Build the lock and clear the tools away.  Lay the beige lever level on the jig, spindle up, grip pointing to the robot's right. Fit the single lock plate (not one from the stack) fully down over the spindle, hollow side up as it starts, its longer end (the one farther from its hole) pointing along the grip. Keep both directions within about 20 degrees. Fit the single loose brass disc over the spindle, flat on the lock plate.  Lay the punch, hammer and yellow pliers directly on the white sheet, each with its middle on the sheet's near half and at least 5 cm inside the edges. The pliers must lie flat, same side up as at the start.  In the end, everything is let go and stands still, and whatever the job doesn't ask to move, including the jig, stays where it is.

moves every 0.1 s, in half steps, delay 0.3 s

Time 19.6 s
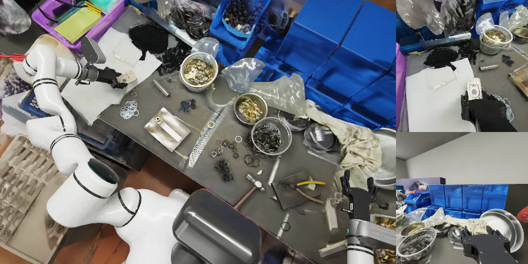C574 R623686272531526592595497469064e550679178 L426718363546586522540501409048e409649297

L591468410499586498490
L592472407499588498490
L578484420499578498490
L566494434499566498490
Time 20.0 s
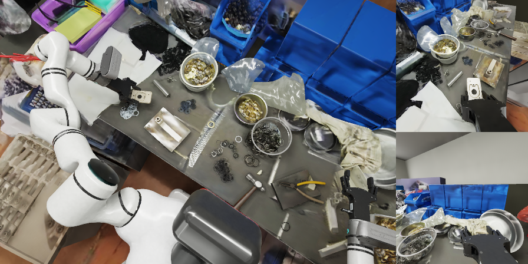C574 R623686272531526592595497469064e550679178 L447712341549586484469500405048e414648303

L543508454500540500490
L527514471500518500490
L510512485e494504494
L501504495e490494499
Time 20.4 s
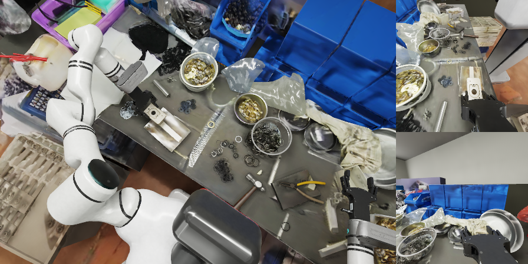C574 R623686272531526592595497469064e550679178 L458711330540586467436500423048e419649305

L499496503
hold
hold
hold
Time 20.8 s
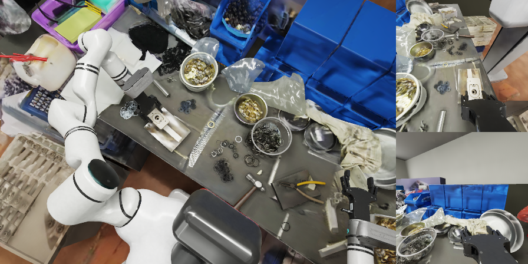C574 R623686272531526592595497469064e550679178 L459713328539586466434500425048e420650305

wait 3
L500506500
L499510498
L499512498
L501514497
L502514499
L500512500e490494499
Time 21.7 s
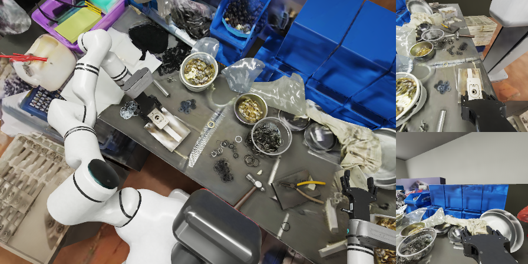C574 R623686272531526592595497469064e550679178 L459714328539586466434500425048e419650305

L500510500e488492500
L499510503
L500510500
L500510500
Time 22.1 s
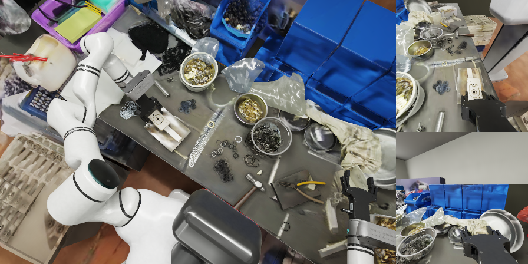C574 R623686272531526592595497469064e550679178 L459716328539586466434500425048e419650304

L500510500
L500510500
L502508499
L502504499
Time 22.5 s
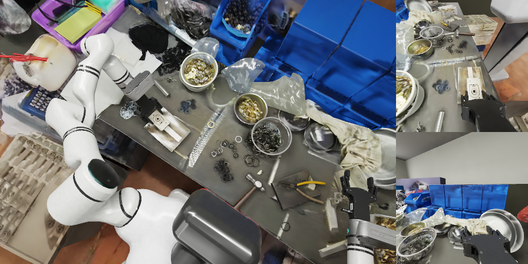C574 R623686272531526592595497469064e550679178 L459718328539586466434500425048e419650304

hold
hold
hold
L500500500500500500514
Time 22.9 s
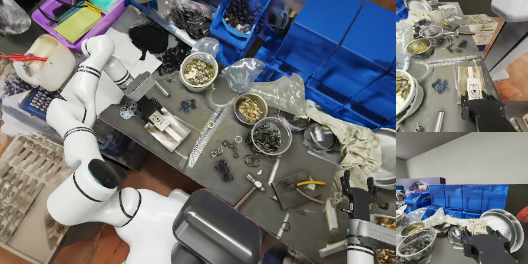C574 R623686272531526592595497469064e550679178 L459719328539586466434500425048e419651304

L500500500500500500511
L500500500500500500508
hold
hold
hold
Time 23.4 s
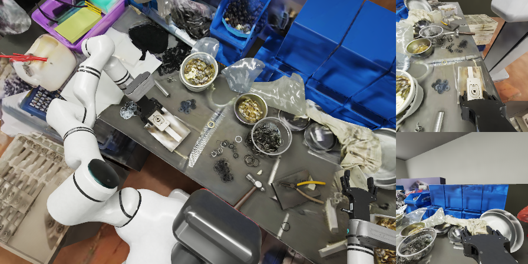C574 R623686272531526592595497469064e550679178 L459719328539586466434500425058e419650304

L500484500
L500468500
L548462502510496513490
L595464505520494526490
L629490499524500525493
L633516499522498526500e589508529
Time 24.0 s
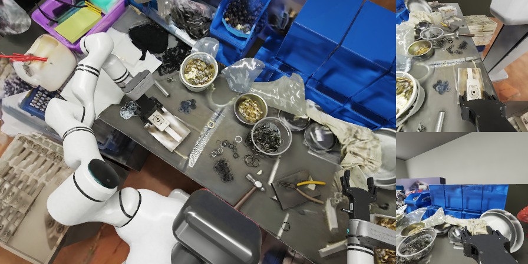C574 R623686272531526592595497469064e550679178 L462714328535588469437498422055e421651305

L636536500522498526500e607504528
L634544503524500525500
L617546499522500522500
L600544497518500519500
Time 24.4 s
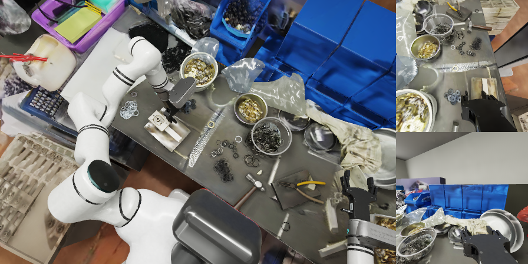C574 R623686272531526592595497469064e550679178 L491718329514598487441497419049e439653309

L566536499512498514500
L543528498509500508500
L514516501505500504500
L506504499
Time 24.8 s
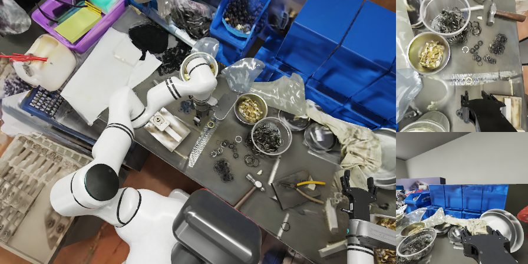C574 R623686272531526592595497469064e550679178 L507726328503600498442500418049e456653309

hold
hold
L509510495500520500489
L520520491500540500489
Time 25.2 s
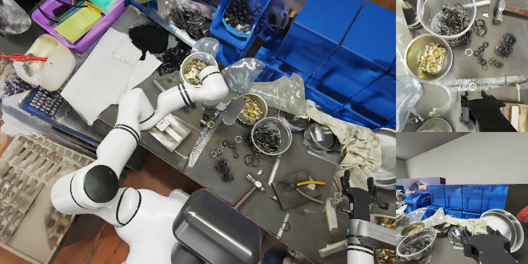C574 R623686272531526592595497469064e550679178 L509728328501600500442500418049e461654308

L519526489500538500493
L514524492500528500500
L506520494500514500500
L504514495
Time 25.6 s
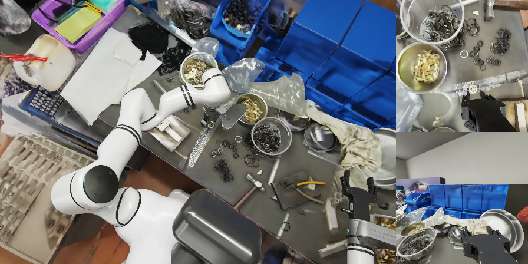C574 R623686272531526592595497469064e550679178 L512731327501600500426500432038e463654308

L499508498
L498504501
hold
hold
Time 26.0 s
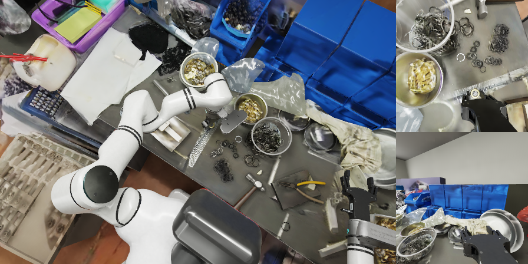C574 R623686272531526592595497469064e550679178 L512734327501600500422501437038e463654307

L500502500500500500481
L500504500500500500481
L499504498500500500487
L497502499500500500492
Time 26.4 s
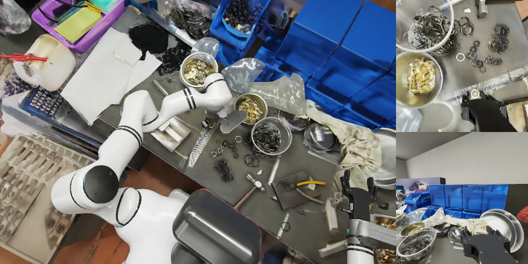C574 R623686272531526592595497469064e550679178 L513734327501600500422501437030e463654307

L497502499500500500492
L499502498498500501492
hold
hold
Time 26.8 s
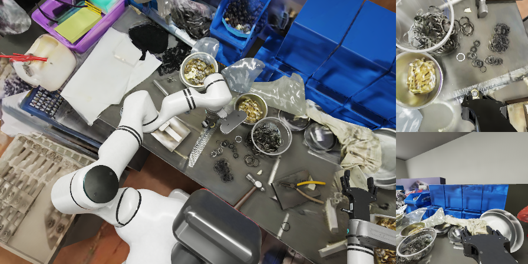C574 R623686272531526592595497469064e550679178 L513734327501600500422501437027e463654307

hold
hold
L497466499
L497428499
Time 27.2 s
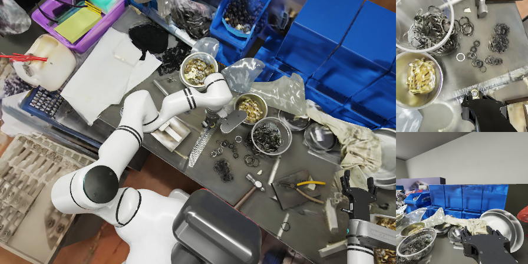C574 R623686272531526592595497469064e550679178 L513734327501600500422500437027e463654308

L454424504
L403440501
L367452501
L368452500
L366460499
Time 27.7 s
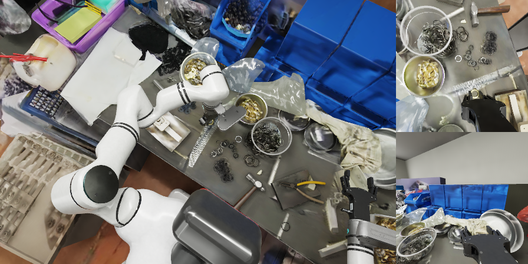C574 R623686272531526592595497469064e550679178 L504721326501600500421501438027e455652310

L363468499
L377488500e382472480
L394506501e394470473
L429518504
